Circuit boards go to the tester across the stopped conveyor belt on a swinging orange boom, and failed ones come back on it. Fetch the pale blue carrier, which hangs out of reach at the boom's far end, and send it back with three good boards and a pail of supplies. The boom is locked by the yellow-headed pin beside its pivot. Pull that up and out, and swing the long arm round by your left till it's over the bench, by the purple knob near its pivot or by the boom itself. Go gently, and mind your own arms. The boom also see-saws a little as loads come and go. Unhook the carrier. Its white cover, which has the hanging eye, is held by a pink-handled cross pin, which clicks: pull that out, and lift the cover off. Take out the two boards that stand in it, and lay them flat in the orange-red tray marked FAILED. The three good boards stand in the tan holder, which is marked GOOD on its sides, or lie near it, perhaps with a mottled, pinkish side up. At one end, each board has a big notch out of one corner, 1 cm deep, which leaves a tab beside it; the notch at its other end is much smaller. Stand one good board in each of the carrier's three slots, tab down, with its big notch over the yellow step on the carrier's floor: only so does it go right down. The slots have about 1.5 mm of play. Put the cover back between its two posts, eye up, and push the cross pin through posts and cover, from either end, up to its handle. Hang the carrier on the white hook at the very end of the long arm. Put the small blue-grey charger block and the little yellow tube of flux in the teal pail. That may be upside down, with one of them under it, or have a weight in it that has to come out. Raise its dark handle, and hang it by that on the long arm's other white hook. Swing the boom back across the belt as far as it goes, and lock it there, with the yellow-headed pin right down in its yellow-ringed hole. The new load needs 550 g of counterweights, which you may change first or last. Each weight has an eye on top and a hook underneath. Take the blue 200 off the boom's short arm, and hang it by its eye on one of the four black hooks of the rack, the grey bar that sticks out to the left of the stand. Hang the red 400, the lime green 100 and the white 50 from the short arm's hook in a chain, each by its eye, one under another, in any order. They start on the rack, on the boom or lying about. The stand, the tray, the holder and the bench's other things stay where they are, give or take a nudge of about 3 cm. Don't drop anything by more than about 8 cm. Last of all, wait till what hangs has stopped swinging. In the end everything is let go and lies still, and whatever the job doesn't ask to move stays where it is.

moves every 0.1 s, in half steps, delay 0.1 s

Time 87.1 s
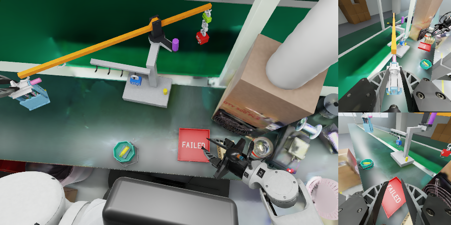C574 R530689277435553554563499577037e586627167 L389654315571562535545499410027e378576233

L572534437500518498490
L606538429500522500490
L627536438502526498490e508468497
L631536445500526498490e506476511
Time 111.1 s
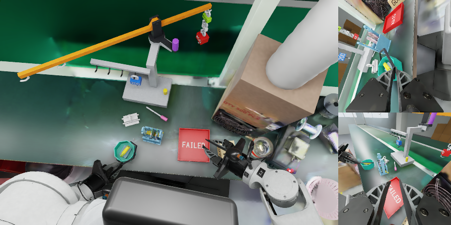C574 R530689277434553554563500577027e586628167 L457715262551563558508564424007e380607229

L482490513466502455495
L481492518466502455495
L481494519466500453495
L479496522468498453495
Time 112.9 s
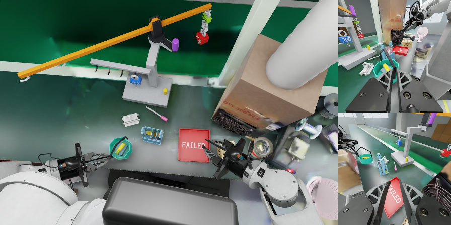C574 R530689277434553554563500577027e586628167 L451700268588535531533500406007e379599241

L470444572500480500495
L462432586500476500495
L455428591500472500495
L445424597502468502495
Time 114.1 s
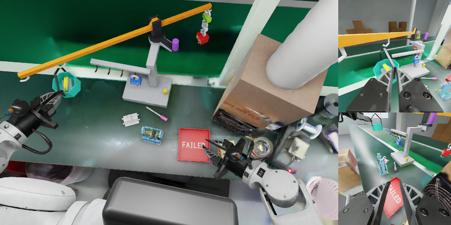C574 R530689277434553554563500577027e586628167 L415664315544535583589499453007e383564246

L509474519502494500495
L515482514
L503494506
hold
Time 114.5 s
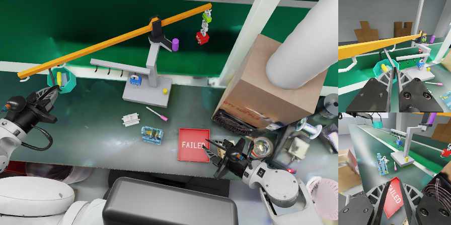C574 R530689277434553554563500577027e586628167 L415661318539535585591499459007e383562242

hold
L507500505
L514500510
L522500512
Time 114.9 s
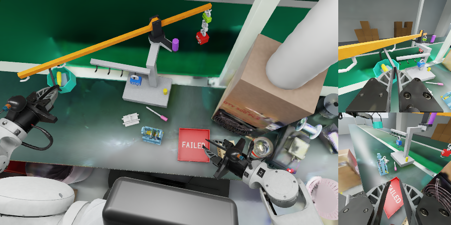C574 R530689277434553554563500577027e586628167 L415661318539535585591500459007e383562242

L527500514e493514481
L524502512e490518479
L521500515
L516508509
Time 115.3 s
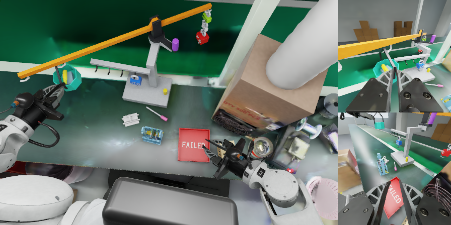C574 R530689277434553554563500577027e586628167 L419661320539535585591500459007e382564240

L513514506
L507510505
L502502502
L500500502
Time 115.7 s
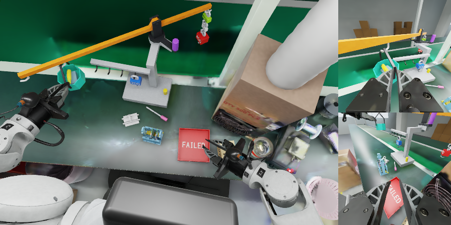C574 R530689277434553554563500577027e586628167 L421663321539535585591499459007e381567241

hold
R483506505500494500530 L500500502500500500516
R467512510502488502530 L502500502500500500516
R438524519503476506517 L493492483500500500512
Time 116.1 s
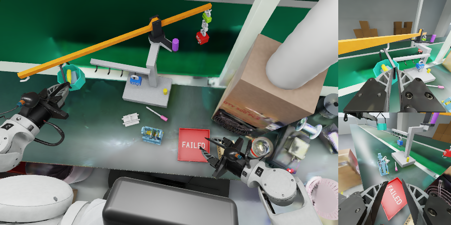C574 R529689277433553553562500578039e586629168 L421663321539535585591500459009e381567241

R417532524504468510500 L483486462
R404534533506464509500 L488498443495512505500
R398538534506462509500 L501510433491524510500e506476475
R414530531506468509500 L522536429487542516500e501490480
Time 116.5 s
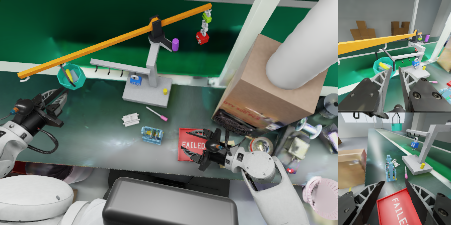C574 R513696281421548538544501590056e585640182 L420661315542535584589500455021e382563240

R431526526503474508500 L542552436483556521500
R452520518503482504500 L552558438483564521500
R466512514502488502500 L554560436483564521500
R483504507500494502500 L545552446485554519500
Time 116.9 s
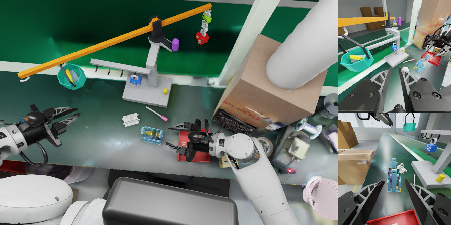C574 R498701285413543523526500597056e579650197 L429671300564551557565503424021e382563238

R495500505 L539542455486544515500
L527528471491530510500
L521518480495520505500
L510510490496510503500
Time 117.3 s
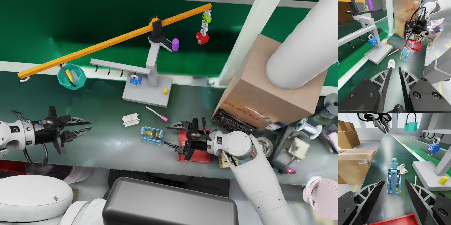C574 R496702286412542521523500597056e578652200 L437680290572563529536501407021e381566241

L504504497
hold
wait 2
R486504500
R474510502
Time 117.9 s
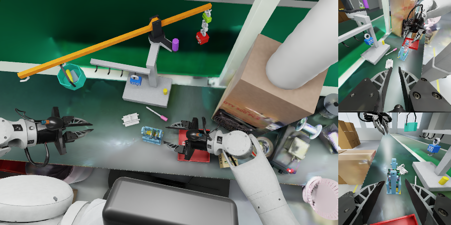C574 R496702286412542521523500597056e578652200 L438681289573564525532500405021e381567241

R464516504
R461518507
R467514508
R477512506
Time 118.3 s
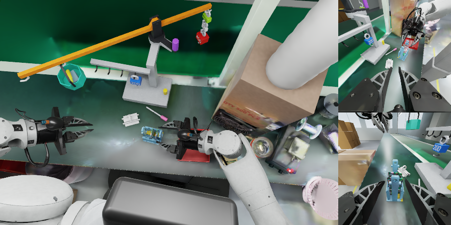C574 R489705287411542521523500597056e574654202 L438681289573564524532500405021e381567241

R489508504500500498460
R496504503500500500460
R502500502500500500460
R502502500500500500464
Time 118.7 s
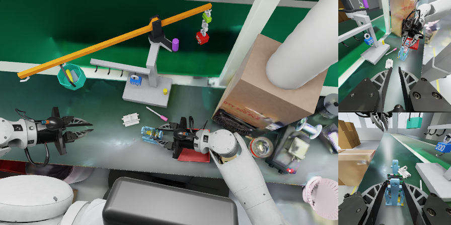C574 R486706288411542520523500597038e572655203 L438681289573564524532500405021e381567241

R502502500500500500464
R502500502500500498464
R502500500
R500500500
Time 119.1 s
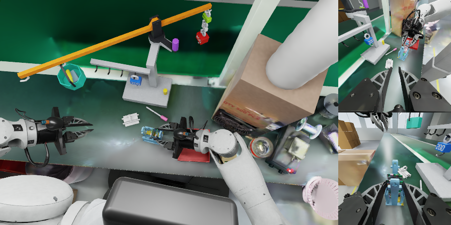C574 R486706288412542520523500597038e572655203 L438681289573564524532500405021e381567241

hold
hold
R500478500
R500456500
R500424500
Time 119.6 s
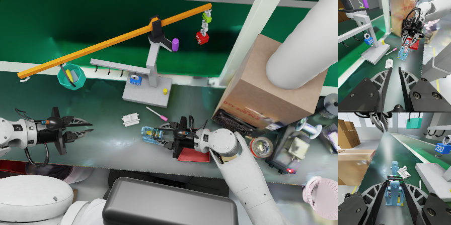C574 R486703288412543520523500597038e573655203 L438681289573564524532500405021e381567241

R500404500
R498378500
R498362498
R481422471525472481490
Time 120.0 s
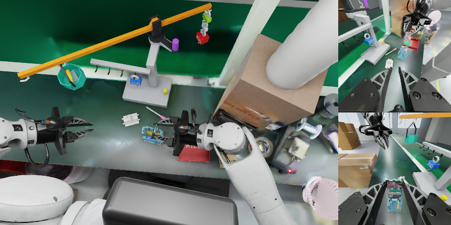C574 R486683288412543520523502597038e577653203 L438681289573564524532500405021e381567241

R464492445546446462490
R473538436549438453490
R490554439548438451490
R517568446546438449490
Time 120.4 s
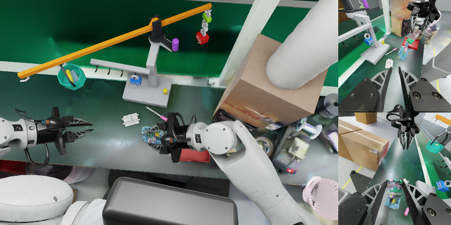C574 R482681279420559508490474596038e582651210 L438681289573564524532500405021e381567241

R537570453544438450490
R565572467542440448490
R583572474542442446490
R610570489539446443490
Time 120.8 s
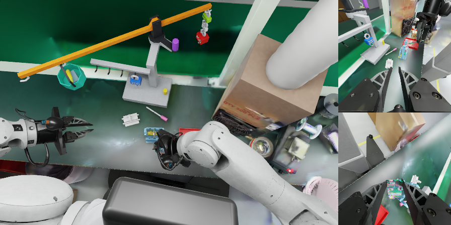C574 R490695270446584501438459567038e588647220 L438681289573564524532500405021e381567241

R615556497537446445490e542460521
R624542511535448445490e545454517
R626532515532452448490
R600530515524464459490
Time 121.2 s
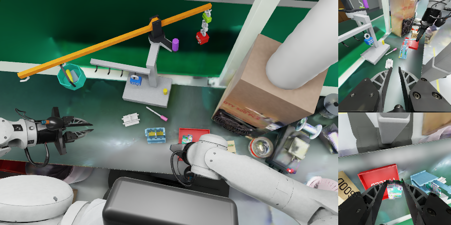C574 R515709270483598514406480526038e596639223 L438681289573564524532500405021e381567241

R576536507515474469490
R537548504507486485490
R514556498
R501544496
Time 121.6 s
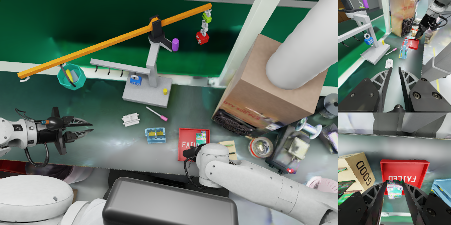C574 R531717273501596526400500505038e600635222 L438681289573564524532500405021e381567241

R499530496
R497516496500500500514
R497506496500500500511
R495502497498500502509
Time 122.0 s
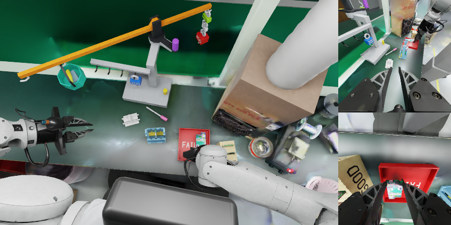C574 R532722273502596526400501505039e599636222 L438681289573564524532500405021e381567241

R496502499
hold
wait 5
R500480498
R500460498
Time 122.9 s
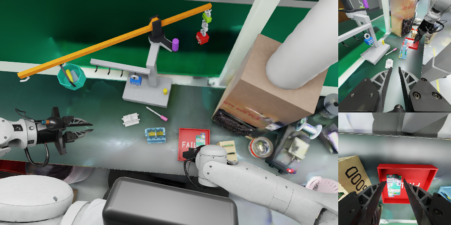C574 R531722272501597525400500505048e599636222 L438681289573564524532500405021e381567241

R493426505499508504509
R485400509498516511509
R458388525495540527500
R439390535486562539500
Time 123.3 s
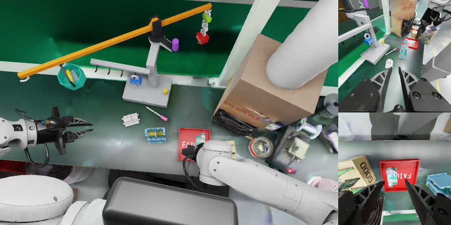C574 R529710272499597523401496511056e601634223 L438681289573564524532500405021e381567241

R428414543481570542500
R427438545477574543500
R428464541468574540500e468520536
R429478536464572539500e467518534
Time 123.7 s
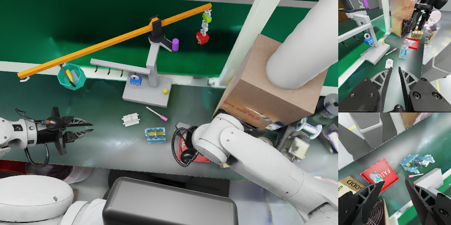C574 R513691279475596511429474565057e594639228 L438682289573564524532500405021e381567241

R436498541463568533500
R435514535459564531500
R445536524462554525500
R455546520467544518500e468520505
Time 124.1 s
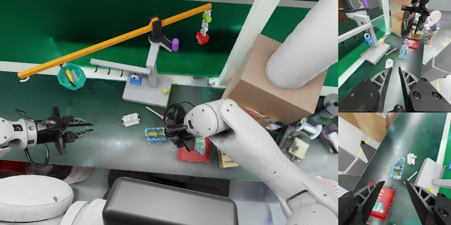C574 R499691286455589502474485595057e586645232 L438682289573564524532500405021e381567241

R469540511474530513500e484506511
R486532511483518507500
R493516505492508503500
R498506500
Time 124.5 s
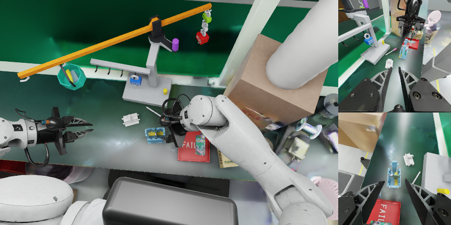C574 R493698289447585497494499600057e581648232 L438682289573564524532500405021e381567241

hold
hold
R491512497
R483522497
R476532492
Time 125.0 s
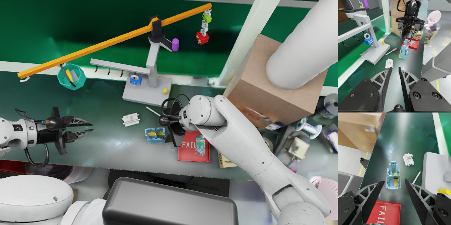C574 R491700289447585498495500600057e580649232 L438682289573564524532500405021e381567241

R475536494
R481530493
R487524494
R493514497500500500460e499498506
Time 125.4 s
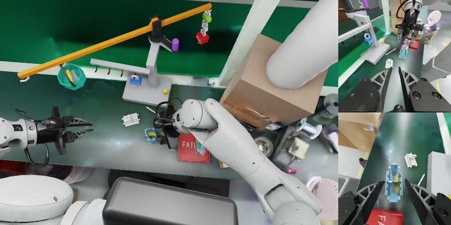C574 R487706289447585498495500600057e576650232 L438682289573564524532500405021e381567241

R497506496500500500460e503496508
R502502500500498498460
R502502502500500498464
R504502501500500500464
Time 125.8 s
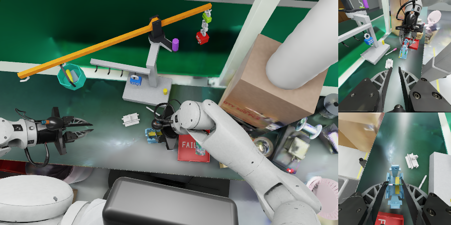C574 R486707288446584497495500600038e576650233 L438682289573564524532500405021e381567241

R502502500500500500464
R502500500
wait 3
R498500500500512500490
R494500501500524500490
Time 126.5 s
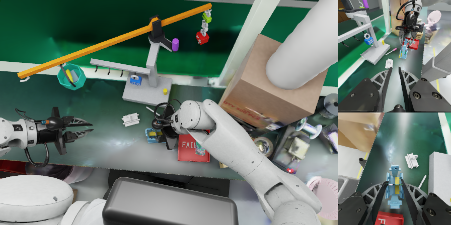C574 R486707288447585498497500600038e576651232 L438682289573564524532500405021e381567241

R489500496500532500490
R485500494500536500490
R485500494498532502490
R485500493498528502490
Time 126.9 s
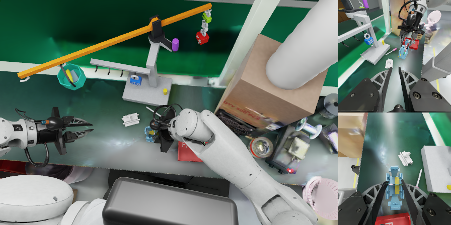C574 R485707289448585511520499598038e574654225 L438682289573564524532500405021e381567241

R491500493498516500514e474514466
R493500493498504502511e485508482
R495500495498500502508
hold
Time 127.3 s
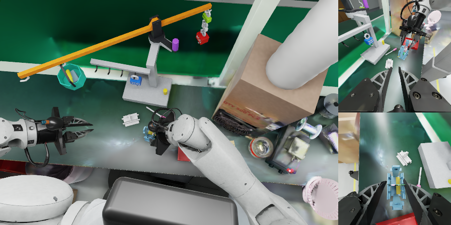C574 R484707288449585515530500595048e570656219 L438682289573564524532500405021e381567241

hold
hold
R498498500503500508500
R498498500505500517500
R502502500507502529500
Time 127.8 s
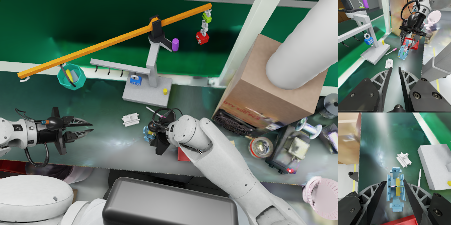C574 R483707288447583516529500596048e570656218 L438682289573564524532500405021e381567241

R502502500510502537500
R506506497511502541500
R506504497511502543500
R508506499510504537500
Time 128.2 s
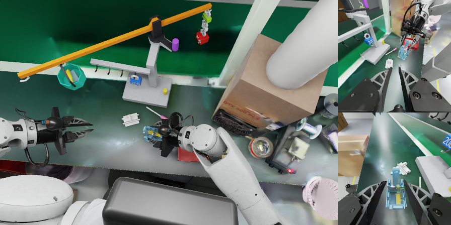C574 R482705289424561523528499596048e571655206 L438682289573564524532500405021e381567241

R506508499507504529500
R504506499503502520500
R504506499502502514500
R500502500501500508460
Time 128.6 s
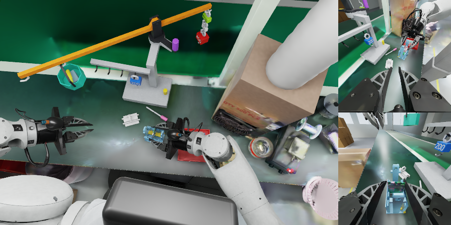C574 R483706289414544527530500595048e571655201 L438682289573564524532500405021e381567241

R500502500500500502460
R498498500500500500464
R500498500500500500464
R500498500500500500464
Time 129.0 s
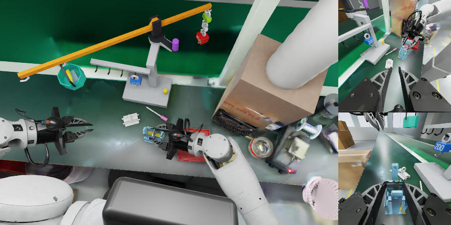C574 R483706288414542527530500595038e571655201 L438682289573564524532500405021e381567241

Re491502495
Re491502495
hold
hold
